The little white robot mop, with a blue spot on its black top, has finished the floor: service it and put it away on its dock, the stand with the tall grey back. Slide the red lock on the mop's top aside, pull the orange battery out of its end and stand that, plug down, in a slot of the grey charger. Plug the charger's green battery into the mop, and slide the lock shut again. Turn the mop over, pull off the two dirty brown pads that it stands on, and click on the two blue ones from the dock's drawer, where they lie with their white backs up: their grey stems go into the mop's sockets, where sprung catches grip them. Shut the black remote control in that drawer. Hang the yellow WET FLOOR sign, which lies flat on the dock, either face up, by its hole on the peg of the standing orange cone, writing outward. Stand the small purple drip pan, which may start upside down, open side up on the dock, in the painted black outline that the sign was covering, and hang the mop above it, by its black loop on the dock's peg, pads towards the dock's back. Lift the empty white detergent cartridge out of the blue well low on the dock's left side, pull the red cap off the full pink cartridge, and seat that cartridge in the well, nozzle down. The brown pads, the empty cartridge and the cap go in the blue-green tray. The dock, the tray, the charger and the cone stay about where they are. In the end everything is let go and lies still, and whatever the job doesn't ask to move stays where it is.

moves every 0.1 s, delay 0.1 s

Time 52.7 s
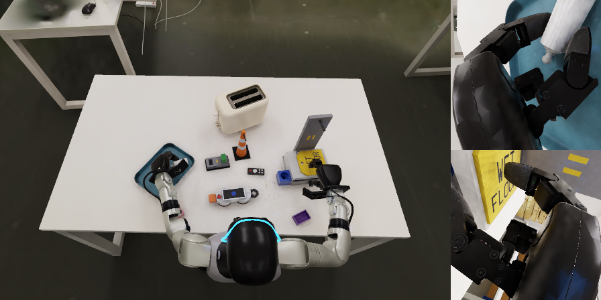C560 R587741362487589543478455586050e586720287 L446756381552578534536516408027e456733307

R511495499501504499500
R511495499501503499500
R511495499501504499500
R511496499501504499500
R511495499501504499500
R511496498501503499500
R511496498501503499500
R511496498501504499500
R511496499501504499500
R511495499501504499500
R511495499501503499500
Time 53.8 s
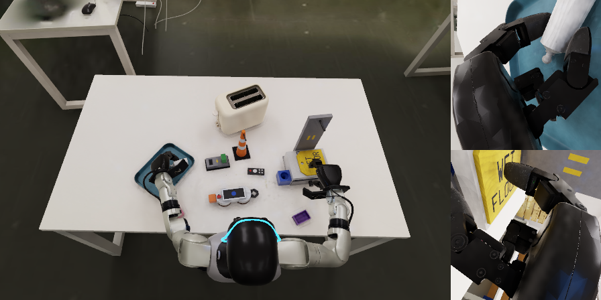C560 R587741362488589543478455586050e586720287 L446756381552578534536516408027e456733307

R511495499501503499500
R511495499501504499500
R511495499501504499500
R511495499501504499500
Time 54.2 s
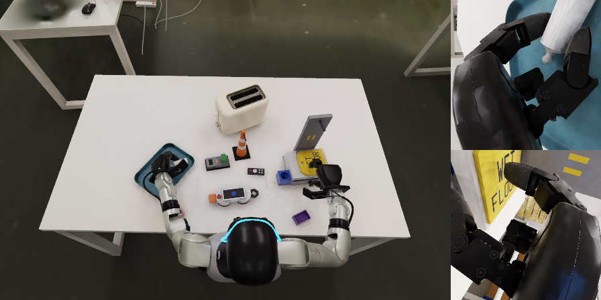C560 R587741362488589543478455586050e586720287 L446756381552578534536516408027e456733307

R511496498501503499500
R511496498501503499500
R511495498501504499500
R512493499501504499500
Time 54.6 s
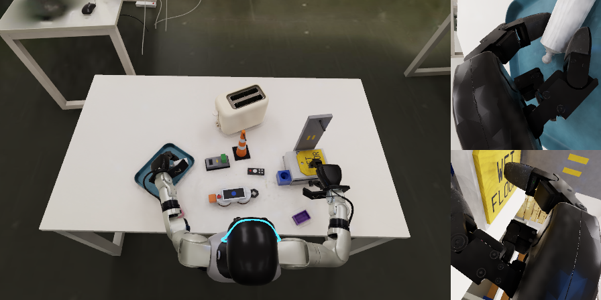C560 R587741362487589543478455586050e586720287 L446756381552578534536516408027e456733307

R512493499501504499500
R512494499501504499500
R512493499501504498500
R512493499501504498500
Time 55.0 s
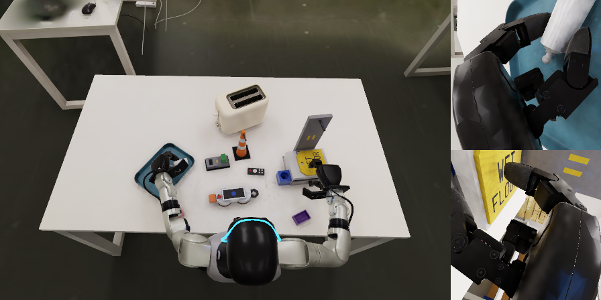C560 R587741362487589543478455587050e586720287 L446756381552578534536516408027e456733307

R511493499502503498500
R512494499502503499500
R512494499502504499500
R513494499501504499500
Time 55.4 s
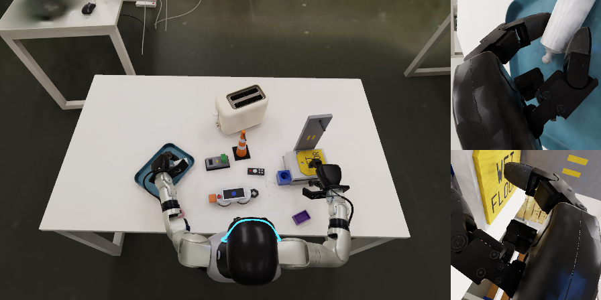C560 R587741362487589543477455587050e586720287 L446756381552578534536516408027e456733307

R512494499501504498500
R512494499501504499500
R512494499501504498500
R512494499501504499500
R512494499502504499500
R512494499502504499500
R512494499502504499500
R512494499501504498500
R512494499501504498500
R512494499501504499500
R512495499501503499500
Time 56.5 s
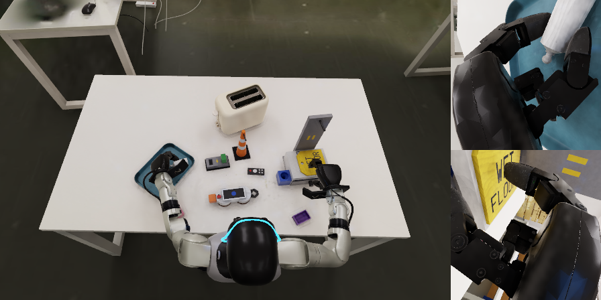C560 R587740362487589543478455587050e586720287 L446756381552578534536516408027e456733307

R512495499501503499500
R512495499501504499500
R511494499502504498500
R511494499502504498500
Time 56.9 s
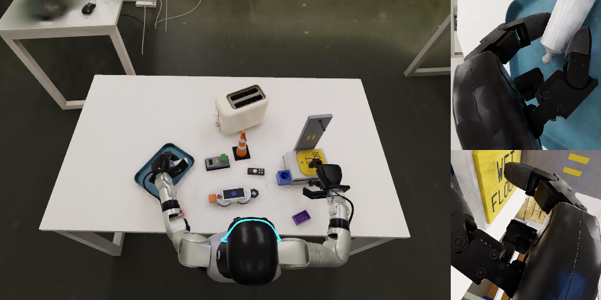C560 R587741362487590543478455587050e586720287 L446756381552578534536516408027e456733307

R511494499501504499500
R512495498501503499500
R512495498501503499500
R512495499501504499500
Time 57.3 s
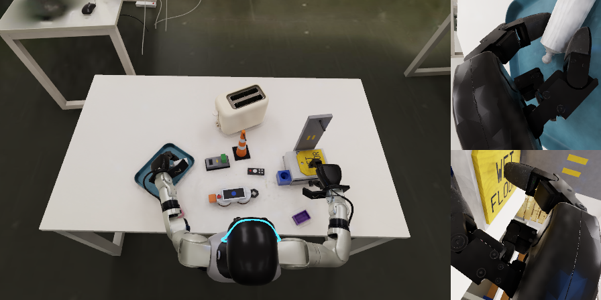C560 R587741362487590543477455587050e586720287 L446756381552578534536516408027e456733307

R512494499501504499500
R512494499502504498500
R512494499502504499500 L500500500500500499522
R512494499502504499500 L501500500500500499522
R515494499502505498500 L500497499500500499517
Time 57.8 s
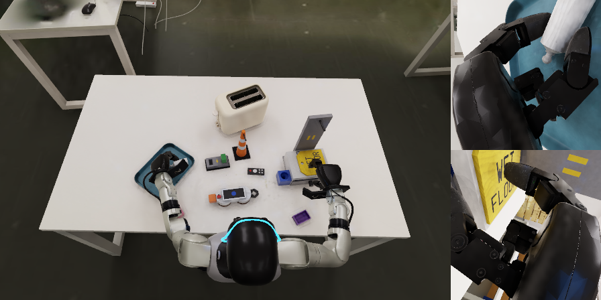C560 R587741362487589543477455587050e586720287 L446756381553578534536516408030e456733307

R518493498502506497500 L499494499500500500511
R521493498502507497500 L498486498500500500508
R521493497502507497500 L497483497500500500507
R519493498502506497500 L497486497500500500506
